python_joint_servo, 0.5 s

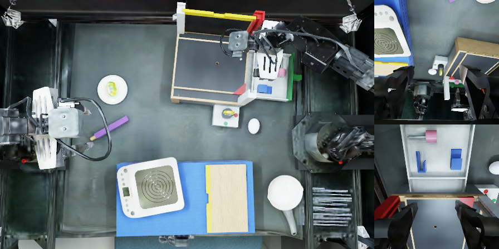R joints -46 -2 21 4 66 -41, 234 -219 143, 2 8 -100, -100 10 -1, 64. L joints 6 -38 27 0 71 -1, 29 215 294, 5 -49 -87, 99 12 -1, 63. Camera -4 5 848, 8 -2 -100, 0 -100 2
right.servo_j([-0.803, -0.038, 0.373, 0.070, 1.157, -0.711])
right.gripper.move(0.064)
left.servo_j([0.107, -0.660, 0.464, 0.000, 1.245, -0.025])
left.gripper.move(0.063)

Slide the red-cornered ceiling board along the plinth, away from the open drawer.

right.servo_j([-0.791, -0.007, 0.413, 0.052, 1.127, -0.695])
left.gripper.move(0.064)
